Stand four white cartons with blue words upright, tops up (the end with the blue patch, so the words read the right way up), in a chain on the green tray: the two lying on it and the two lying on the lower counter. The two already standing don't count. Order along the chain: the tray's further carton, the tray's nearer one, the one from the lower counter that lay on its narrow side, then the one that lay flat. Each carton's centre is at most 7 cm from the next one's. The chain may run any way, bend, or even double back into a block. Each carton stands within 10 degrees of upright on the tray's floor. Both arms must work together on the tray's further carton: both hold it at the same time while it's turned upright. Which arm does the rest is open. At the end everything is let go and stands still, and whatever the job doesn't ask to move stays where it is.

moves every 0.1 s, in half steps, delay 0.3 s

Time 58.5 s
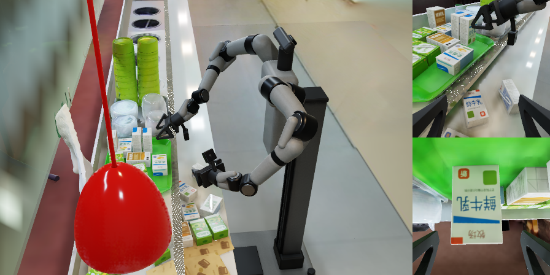C534 R443780661419559492508498400083e522714738 L490770591449521583583489554073e573697548

R562522486489518463493
R560520480489518463500
R560524480489518463494
R565526476488516463500
R567528476488518463494
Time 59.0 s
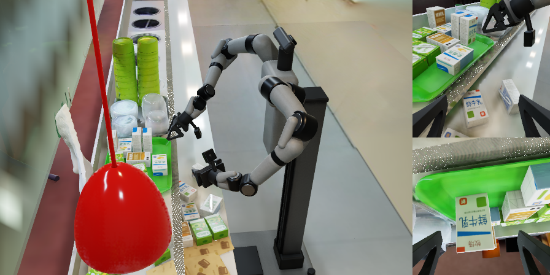C534 R455781658434575496495490401076e524712739 L490770591449521583583489554073e573697548

R564528480489520463500
R564528478488518463494
R562528478488518463500
R560532482490518461495
R558534481490518461500e497520492
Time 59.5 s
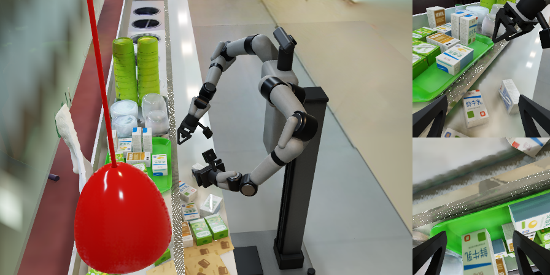C534 R469785652458591494477483404066e522715738 L490770591449521583583489554073e573697548

R554538483488518461500e497522494
R548540486489518463500
R543546492489520463500
R541548492490520461500
R534556497488520461495
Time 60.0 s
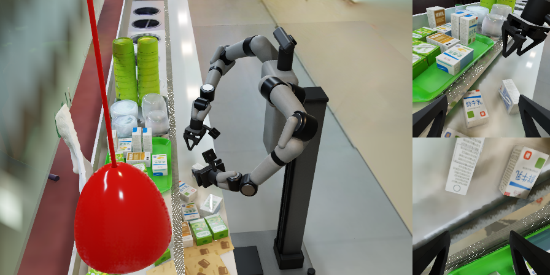C534 R482790646487598487459483411060e522720736 L490770591449521583583489554073e573697548

R530560499488518461495
R526560500489516463500
R524554498491512469500
R520544498492510475500
R518530500496506484500
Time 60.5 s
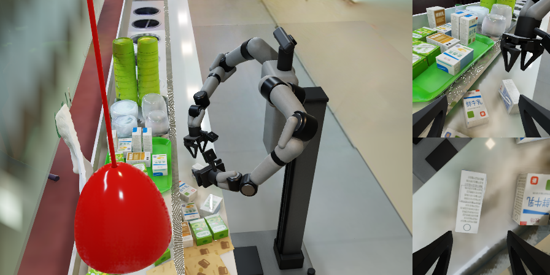C534 R488800644514596477440490421055e523728735 L490770591449521583583489554073e573697548

R516526500495504485500
R514524499495504485500
R514528501497506486500
R516524502497504488500
R516520500497502490500
